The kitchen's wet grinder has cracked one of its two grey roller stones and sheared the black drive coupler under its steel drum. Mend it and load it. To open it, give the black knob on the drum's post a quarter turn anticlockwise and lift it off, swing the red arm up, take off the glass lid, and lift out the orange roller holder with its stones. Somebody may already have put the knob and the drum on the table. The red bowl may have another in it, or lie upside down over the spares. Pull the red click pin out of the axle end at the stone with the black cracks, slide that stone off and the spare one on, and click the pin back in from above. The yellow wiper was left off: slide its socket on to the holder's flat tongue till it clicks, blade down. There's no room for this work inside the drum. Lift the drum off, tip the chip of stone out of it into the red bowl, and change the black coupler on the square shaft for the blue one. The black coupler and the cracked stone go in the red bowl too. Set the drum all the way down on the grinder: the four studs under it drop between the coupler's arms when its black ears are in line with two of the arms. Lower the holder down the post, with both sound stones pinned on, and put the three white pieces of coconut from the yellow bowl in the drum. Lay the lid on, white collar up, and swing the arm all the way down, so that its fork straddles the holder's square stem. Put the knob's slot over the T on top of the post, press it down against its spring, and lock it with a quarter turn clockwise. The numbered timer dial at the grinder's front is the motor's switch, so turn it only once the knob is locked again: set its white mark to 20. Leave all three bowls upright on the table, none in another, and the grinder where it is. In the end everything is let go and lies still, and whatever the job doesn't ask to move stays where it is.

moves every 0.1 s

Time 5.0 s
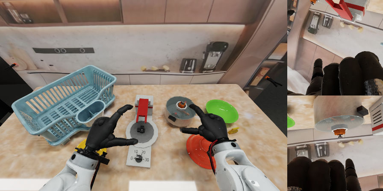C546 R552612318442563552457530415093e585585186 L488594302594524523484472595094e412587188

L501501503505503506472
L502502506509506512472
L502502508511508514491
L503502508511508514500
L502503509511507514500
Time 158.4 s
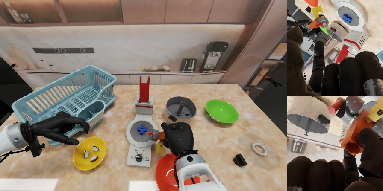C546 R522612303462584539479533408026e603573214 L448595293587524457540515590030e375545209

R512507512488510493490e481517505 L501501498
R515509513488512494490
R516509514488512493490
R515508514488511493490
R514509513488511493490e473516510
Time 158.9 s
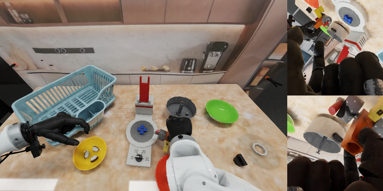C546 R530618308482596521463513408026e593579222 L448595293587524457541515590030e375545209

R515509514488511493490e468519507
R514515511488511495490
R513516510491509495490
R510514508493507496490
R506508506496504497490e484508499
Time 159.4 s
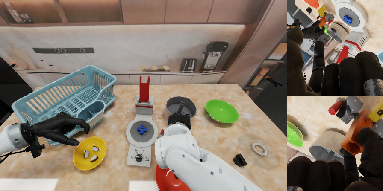C546 R535625312492600506451502413026e583584226 L448595293587524457541515590030e375545209

R503506504e485510492
R501510500
R503511500
R502508501499501500490
R501507501e491505495
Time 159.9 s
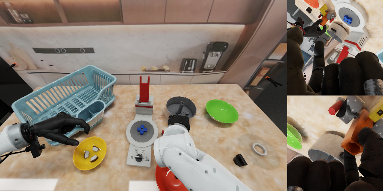C546 R536629313494600505450501413026e579587223 L448595293587524457541515590030e375545209

R501507501e490506494
R501508499499502500490
R502505500
hold
hold
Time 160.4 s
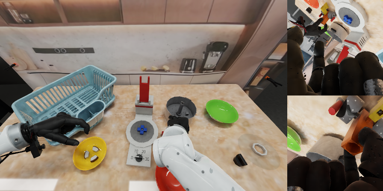C546 R536632313494600504449501414026e577589222 L448595293587524457541515590031e375545209

hold
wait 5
R500500500500500500527 L514503503504501505515
R500500500500500500527 L528506506507502509515
R500500500500500500515 L534502507507502508507
R500486499 L533502507506502508500
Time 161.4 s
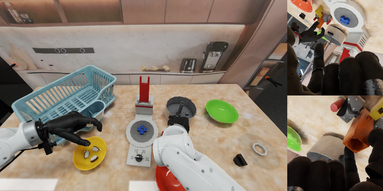C546 R537631313494600504449501414045e576589222 L456598295583536458540514590044e376549210

R500471499 L534502507507502508500
R500462502e496501503 L535502506508502509500
R500477502e493503498 L522500503504502505500
R503489498502499505500 L523500504504502504500
R508493494503498509500 L529505508507502508500
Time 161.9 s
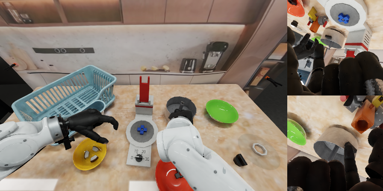C546 R536620313491599505450500414045e576589222 L470600298575552460541511591044e381558214

R512491495504498509500 L535503506507503508500
R513497495504498510500 L535502506507502509500
R513503495504498511500 L536503507507502510500
R514506494504498509500e514497470 L535502506507503508500
R514506494504498509500e512497469 L535502506507503508500
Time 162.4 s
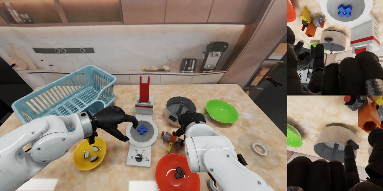C546 R542618311470594513454498411045e586587209 L489604301561571466543507590044e391570224

R514507493504498511500 L536504506507502510500
R515507493504498510500 L535503506507503509500
R515507493503498509500 L535503506507503509500
R515507493504498510500 L535505508507502510500
R515506494504498509500 L534505506506502508500
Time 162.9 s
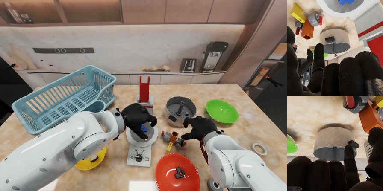C546 R547620309451585519459497409045e590584194 L506606305546585474545503589044e405576236

R515508493503499509500 L533505507506502509500
R515508494504498510500 L535506507507502510500
R515508494503498510500 L534505506507503509500
R515508494503499510500 L533506506506503510500
R514506494504498511500 L534506508507502511500e539503519
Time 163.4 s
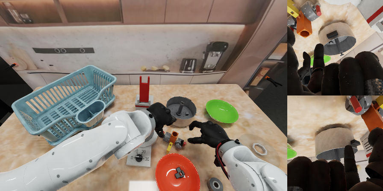C546 R553622307434572523464497407045e591581185 L523609308529594484548501588044e420578246

R513507493503498510500 L534506507507502509500e538502516
R514507494503499509500 L528515505505502508500
R512506495503499509500 L521520505504501507500
R512506495502499508500 L517520504503501506500
R509505496502499507500 L513515504502501504500
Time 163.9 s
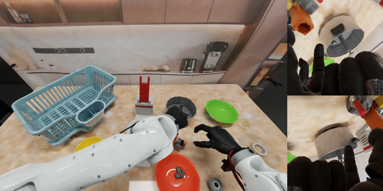C546 R558624305423558525468498405045e590580181 L535617310516598491550500586044e434579251

R511505495503498509500 L507507503
R512505495504498511500 L502501502
R513507495503499509500 L502499501
R508505497501499505500 L502499501
R506504498501499504500 L502499501
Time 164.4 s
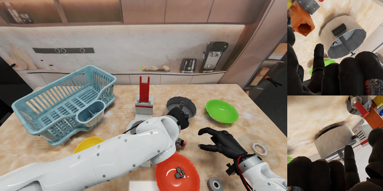C546 R562626303414545525472499404045e590580181 L536619311515598491550500586044e436579251

R506502498502499506500 L501498501
R508503497502499507500
R509503497503499506500
R508503498503499506500
R505502499501500503500
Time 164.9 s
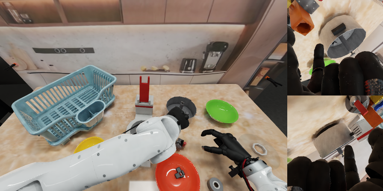C546 R566626302409535525474500403045e590581182 L536618311515598491550500586044e436579251

R502501500
hold
hold
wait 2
L503512501
L504521502
